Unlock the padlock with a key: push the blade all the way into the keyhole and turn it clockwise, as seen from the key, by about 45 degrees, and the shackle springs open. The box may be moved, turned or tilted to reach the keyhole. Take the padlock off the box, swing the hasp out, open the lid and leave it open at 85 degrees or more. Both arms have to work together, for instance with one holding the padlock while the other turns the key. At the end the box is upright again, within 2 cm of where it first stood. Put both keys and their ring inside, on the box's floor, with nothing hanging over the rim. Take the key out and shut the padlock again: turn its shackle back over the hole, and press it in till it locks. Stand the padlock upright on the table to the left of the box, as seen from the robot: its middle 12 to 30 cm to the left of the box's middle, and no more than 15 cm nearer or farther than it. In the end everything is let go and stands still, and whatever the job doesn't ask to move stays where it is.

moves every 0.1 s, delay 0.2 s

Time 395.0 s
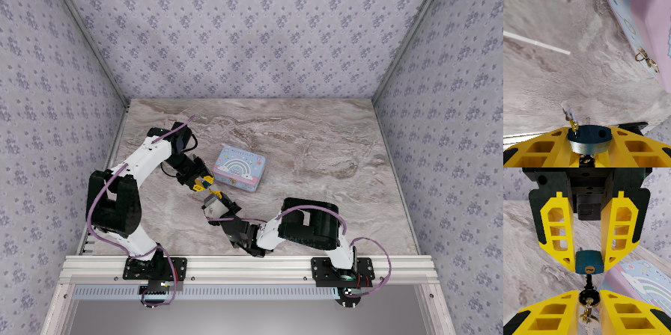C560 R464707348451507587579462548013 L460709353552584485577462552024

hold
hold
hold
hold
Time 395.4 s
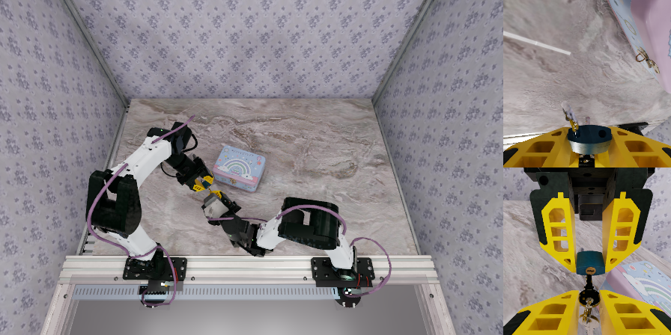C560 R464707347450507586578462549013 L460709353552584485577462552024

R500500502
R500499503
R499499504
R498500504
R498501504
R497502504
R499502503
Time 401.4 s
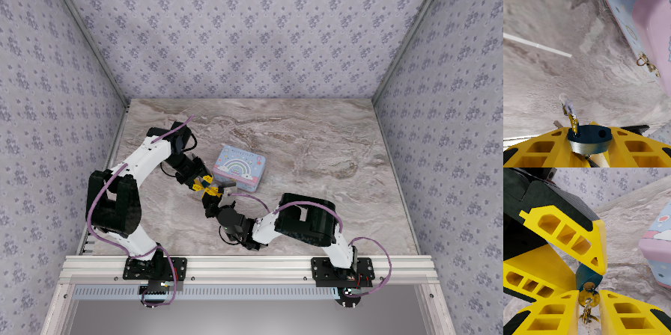C560 R461708352449511585577550540013 L459709354551585486577462552024

R503500501513497475490
R503500501514497474490
R503500501515498473490
R503500501515498473490
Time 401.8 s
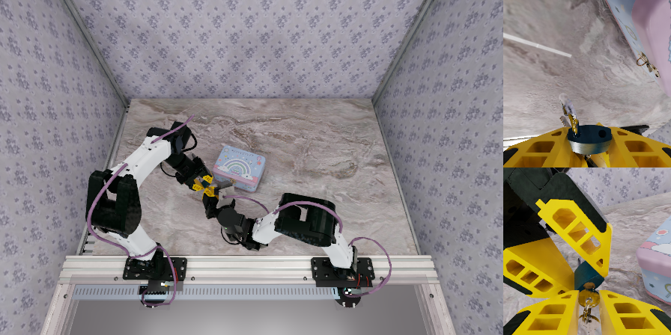C560 R461708352450510586584530546013 L459709354551585486577462552024

R502500501515498473490
R502500501515498473490
R502500501515499473490
R502500501516499473490
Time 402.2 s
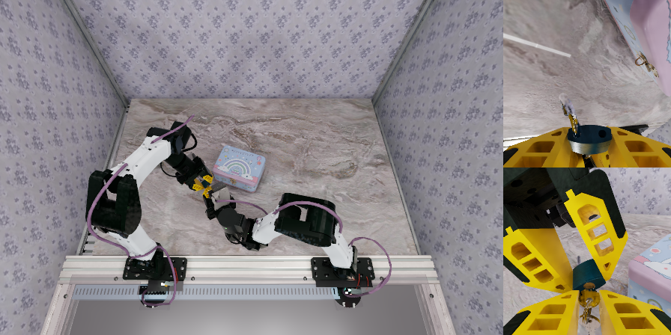C560 R461707352450509586587502550013 L459709354552584486577462552024

R501500501516499474490
R501500501516499474490
R502500499511499481490
R503501497507499488490
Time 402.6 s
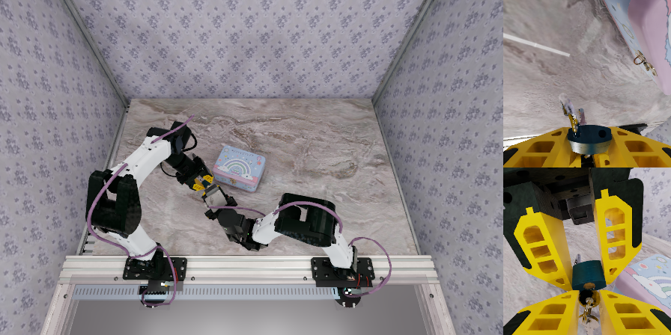C560 R462707352451508587583474549013 L459709354552584486576461552024

R505501493503499495490
R507501490501500498490
R512501486499500501490 L498501500
R514501482497500502490 L497502501
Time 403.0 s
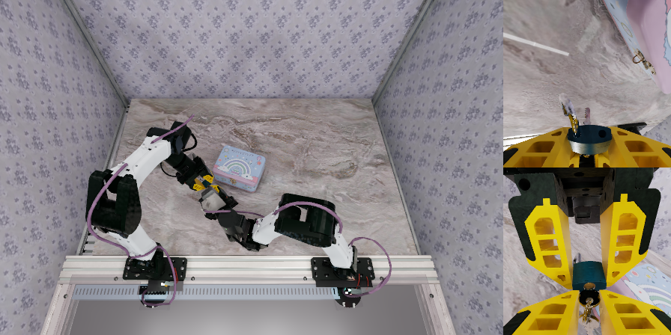C560 R462707352452507587581465547013 L460708353553583485576461552024

R513501485497500501490 L497502504
R513502486497501501490 L496503507503499502490
R513502487 L496503507503499502490
R513501487 L496503507503499502490
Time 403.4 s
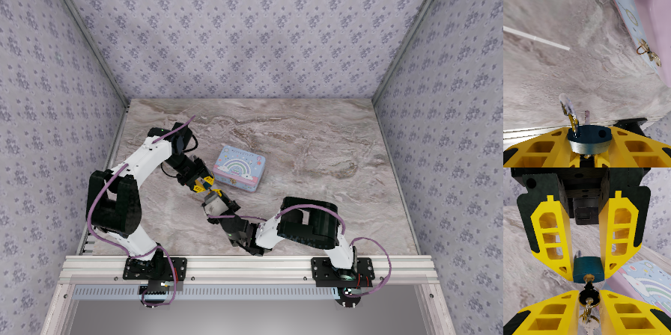C560 R464707348451507587581466548013 L460708352553583483576462552024

R511494488 L497503506503500502490
R507486489500500505490 L497503506503500502490
R507482489500500506490 L497503506503500502490
R507481489500500507490 L497503505503500502490
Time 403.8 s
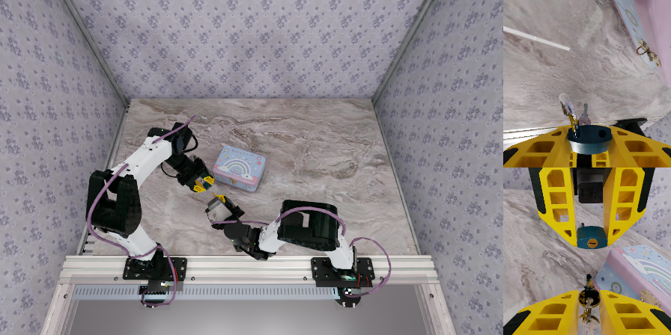C560 R468712344452511587579462548013 L460708352554583483576461552024

R506480490500500508490 L497502504
R504481492500500508490 L498502502
R503481495500500508490 L498501501
R502480496500500508490
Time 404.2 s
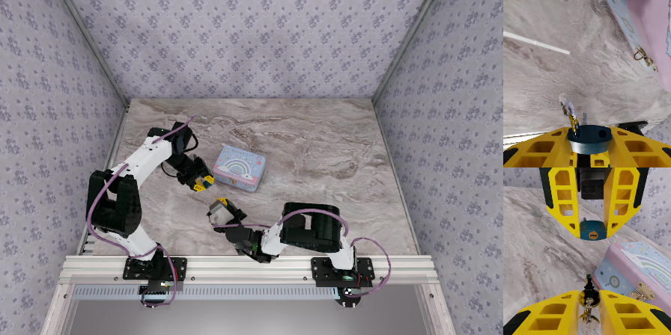C560 R469712342452511587579461548013 L460709353552584485577461551024

R501480496500500508490
R501480496500500508490
R501480496500500508490
R500483497499500507490
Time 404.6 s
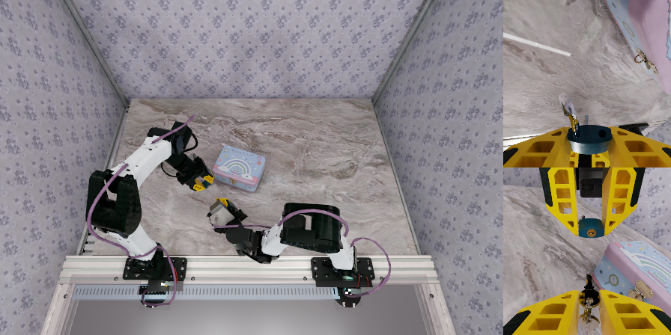C560 R469711342453511587579462548013 L460709353552584485577461551024

R500489499499500505490
R500497500
hold
hold
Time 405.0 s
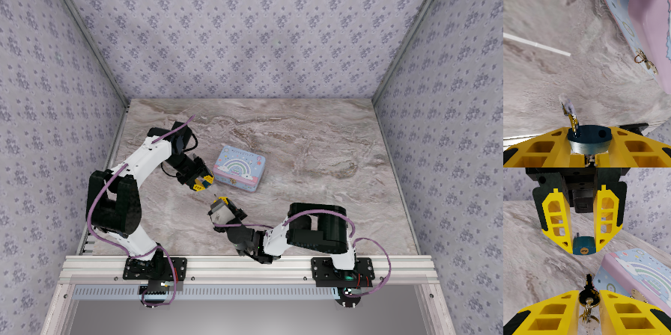C560 R469706341452508587581467548013 L460709353552584485577461551024

hold
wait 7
R515502499 L500503498505500503490
R530502499500500500490 L500505496511501507490
R533498499 L499506496513501508490
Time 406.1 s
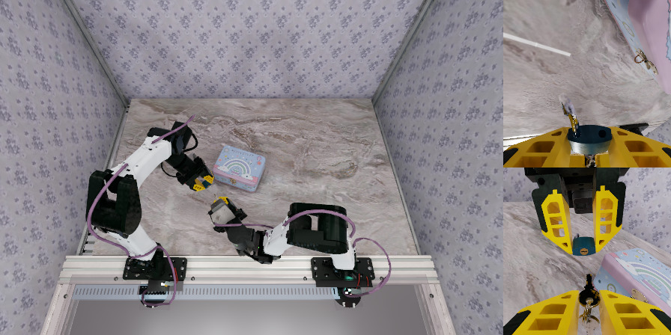C560 R470707341452509587581467548013 L460709354552584486577461551024

R529491503498500509490 L500507496517502510490
R525489507496500514490 L500510499521502512490
R523497512493500518490 L499513499524502514490
R518503516490500521490 L499512502526501515490
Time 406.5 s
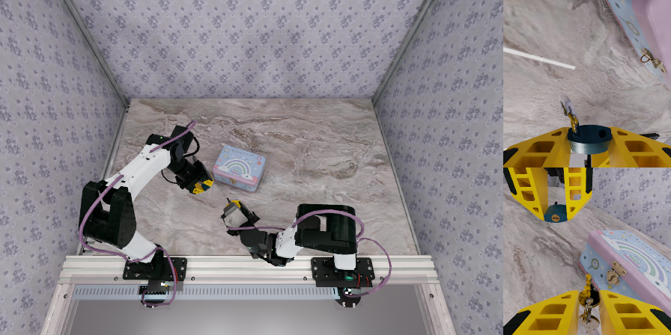C560 R482711340453512587581466548013 L459710350544590496581462544024

R512505517489499524490 L498511507528500514490
R509509516488498524490 L497511511529499514490
R504509510491497518490 L497511512529499514490
R499505504494497512490 L498509514530499515490
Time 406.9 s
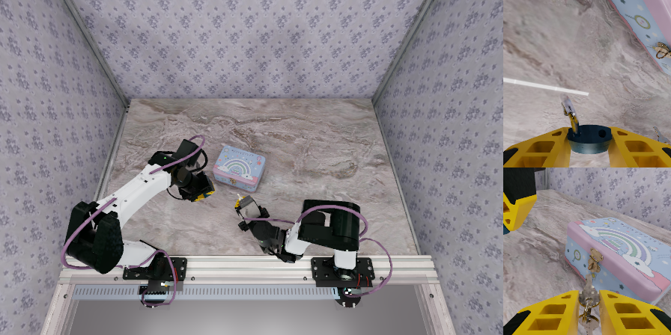C560 R490713346454513588587485548013 L459714346533593514588464531024

R494498500497497509490 L498507516531498514490
R495498500499497506490 L498506517532498514490
R496499501499498504490 L497504518532497513490
R497500501500498502490 L498502518533498513490
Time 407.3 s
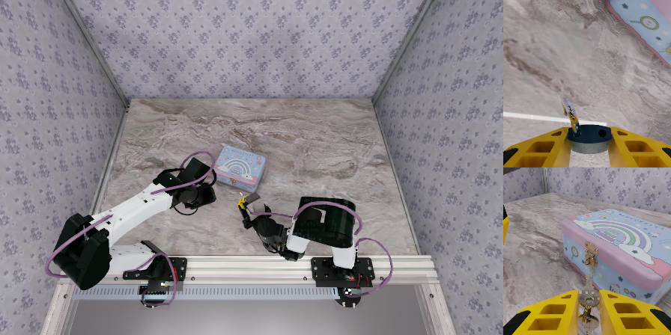C560 R490714347452513587587495549013 L459719344520592535594472520024

R498501502 L498500518533497512490
R499501502 L498498517534497511490
L499496517535497511490
L499495516535497510490
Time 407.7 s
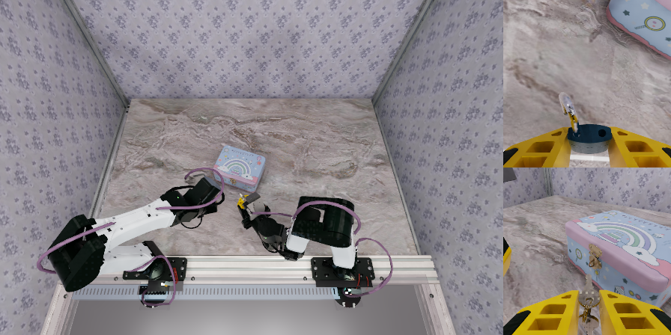C560 R490714347450512586586497551013 L458724344509583555598483510024

L499495516535497510490
L498496514534497511490
L498496512534497511490
L499493511535498511490
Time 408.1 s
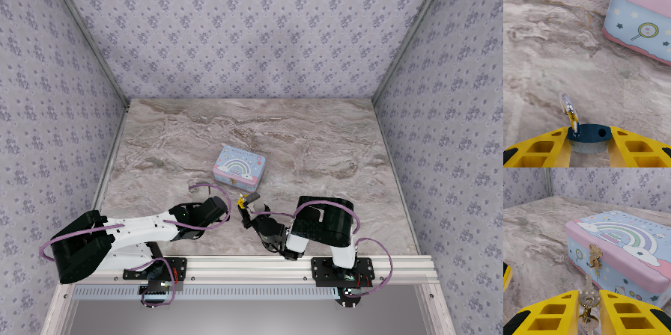C560 R490714347450512586586497551013 L458727344502567575600494503024

L500496511528498507490
L500497510521497502490
L501496510515496498490
L502498507512497497490
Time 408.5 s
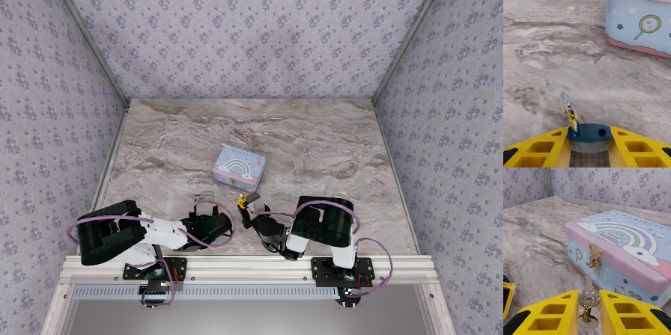C560 R490714347450512586586497551013 L457731345497550586600505501024

L500500504509498498490
L498501502508498499490
L497501502507498500490
L497502502506498501490
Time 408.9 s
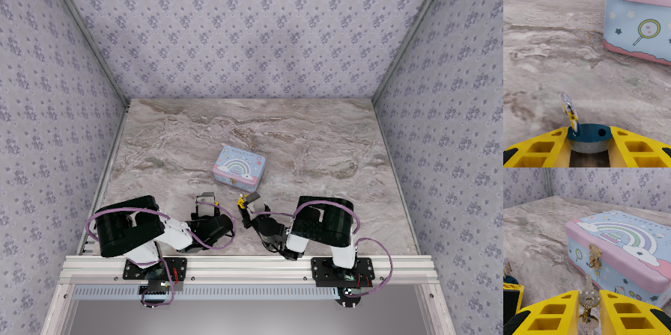C560 R490714347450512586586497551013 L459733347497546589600502502024

L496503501506499501490
L496505499504499502490
L495505498503500503490
L494505497502500503490
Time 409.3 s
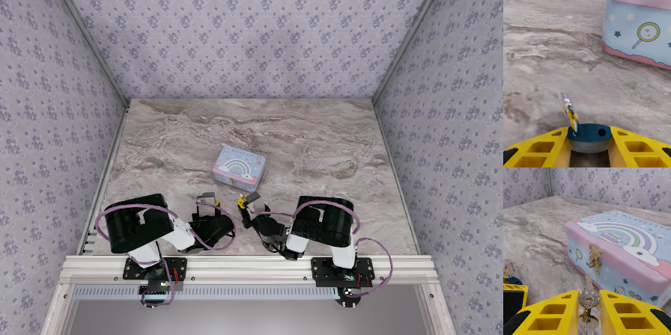C560 R490714347450512586586497551013 L459734348497543590600499504024

L494505496501500504490
L494505496501500504490
L494505496501501504490
L494505496501501504490
